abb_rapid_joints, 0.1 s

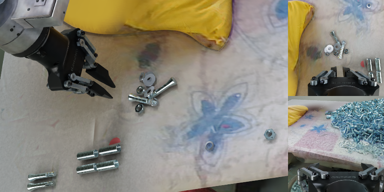R joints -112 77 72 135 20 -33 -39, 297 -330 111, 78 23 -58, 26 -96 -3, 103. L joints 127 65 -52 -73 -52 5 46, 550 281 34, 0 0 -100, -98 18 0, 17. Camera 109 -233 710, 46 49 -74, 4 -84 -54
T_ROB_R: MoveAbsJ [-112.1,76.6,72.4,135.2,20.1,-33.2,-39.1], vmax, fine, tool0;
T_ROB_R: g_MoveTo 103.4;
T_ROB_L: MoveAbsJ [127.3,65.0,-52.0,-73.5,-52.2,5.2,46.2], vmax, fine, tool0;
T_ROB_L: g_MoveTo 16.8;

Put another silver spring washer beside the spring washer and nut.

T_ROB_L: MoveAbsJ [128.8,67.4,-53.2,-70.5,-52.8,4.8,47.6], vmax, fine, tool0;
T_ROB_L: g_MoveTo 17.4;
